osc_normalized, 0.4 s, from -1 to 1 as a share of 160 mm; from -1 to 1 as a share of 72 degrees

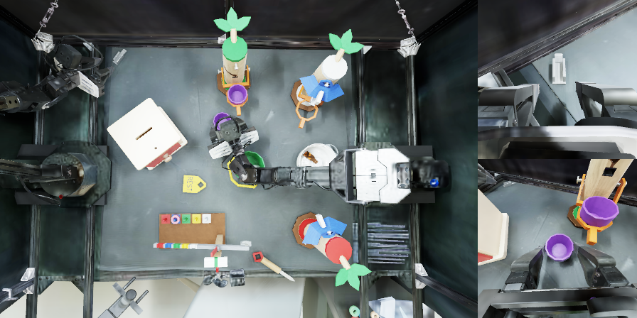R 164 21 32, 80 34 -50, 39 -92 1, 57. L 342 389 35, 67 -49 -56, -59 -81 0, 40. Camera 2 -3 852, 6 -3 -100, 0 -100 3

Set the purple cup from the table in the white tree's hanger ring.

[-0.084, 0.001, 0.252, 0.043, 0.036, -0.072, -0.21, 0.000, 0.000, 0.000, 0.000, 0.000, 0.000, -0.13]
